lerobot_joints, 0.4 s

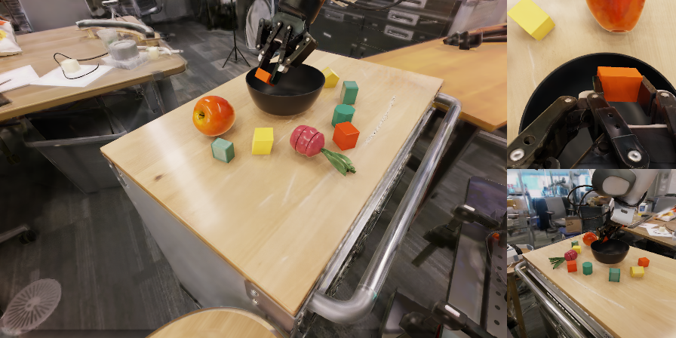R joints -12 21 1 -108 41 126 63, 644 -12 82, 15 52 -84, 98 -19 6, 37. Camera 352 387 299, 46 -54 -70, -78 -63 -3
{"j1.pos": -11.5, "j2.pos": 21.3, "j3.pos": 0.7, "j4.pos": -108.1, "j5.pos": 40.5, "j6.pos": 125.9, "j7.pos": 62.9, "grip.pos": 42}

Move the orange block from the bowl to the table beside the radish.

{"j1.pos": -4.0, "j2.pos": 10.1, "j3.pos": 0.7, "j4.pos": -116.0, "j5.pos": 27.4, "j6.pos": 128.0, "j7.pos": 68.0, "grip.pos": 0}
